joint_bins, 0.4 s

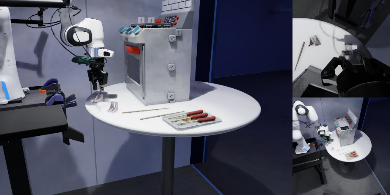R joints 9 16 -3 -155 1 171 -16, 398 37 64, 0 0 -100, -37 93 0, 54. Camera 134 -1094 367, 41 86 -29, 90 -43 0

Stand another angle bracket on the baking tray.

124 139 131 130 129 137 123 159
